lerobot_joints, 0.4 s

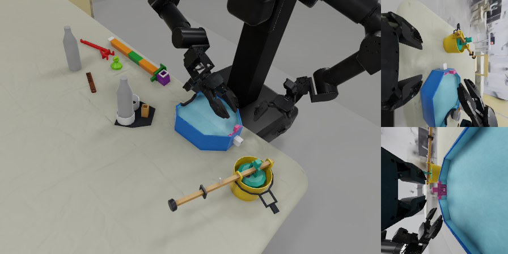R joints -51 -11 86 -88 144 -22 -21, 297 272 157, -10 85 -52, -99 -12 0, 38. L joints 41 71 -49 -102 43 -48 41, 168 358 63, 82 0 -57, 0 -100 0, 81. Camera 989 687 865, -52 -46 -72, -75 65 13
{"right_j1.pos": -50.9, "right_j2.pos": -11.5, "right_j3.pos": 85.6, "right_j4.pos": -87.9, "right_j5.pos": 144.2, "right_j6.pos": -22.1, "right_j7.pos": -20.8, "right_grip.pos": 46, "left_j1.pos": 40.7, "left_j2.pos": 70.9, "left_j3.pos": -49.1, "left_j4.pos": -102.1, "left_j5.pos": 42.9, "left_j6.pos": -48.3, "left_j7.pos": 40.7, "left_grip.pos": 98}

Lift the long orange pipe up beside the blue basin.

{"right_j1.pos": -49.8, "right_j2.pos": -14.1, "right_j3.pos": 84.1, "right_j4.pos": -92.6, "right_j5.pos": 141.2, "right_j6.pos": -24.5, "right_j7.pos": -17.2, "right_grip.pos": 66, "left_j1.pos": 40.7, "left_j2.pos": 70.9, "left_j3.pos": -49.1, "left_j4.pos": -102.1, "left_j5.pos": 42.9, "left_j6.pos": -48.3, "left_j7.pos": 40.7, "left_grip.pos": 98}
